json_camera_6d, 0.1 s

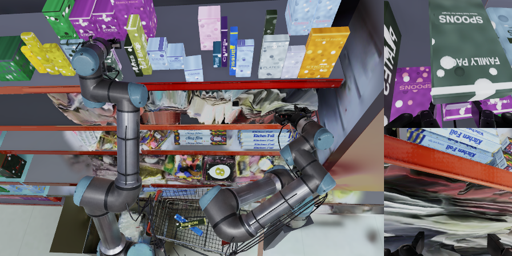R 434 -85 1320, -18 -42 89, -96 29 -6, 88. L -334 -345 1117, -4 -49 87, -100 4 -3, 54. Camera 1556, -10 -50 -86
{"right": {"position": [0.434, -0.085, 1.320], "rotation": [0.230, 0.860, 0.455, -0.957, 0.285, -0.055], "gripper": 0.088}, "left": {"position": [-0.334, -0.345, 1.117], "rotation": [0.021, 0.870, 0.493, -0.999, 0.040, -0.028], "gripper": 0.054}}

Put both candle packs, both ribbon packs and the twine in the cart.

{"right": {"position": [0.434, -0.085, 1.320], "rotation": [0.230, 0.860, 0.455, -0.957, 0.285, -0.055], "gripper": 0.088}, "left": {"position": [-0.334, -0.346, 1.117], "rotation": [0.023, 0.870, 0.493, -0.999, 0.042, -0.028], "gripper": 0.013}}
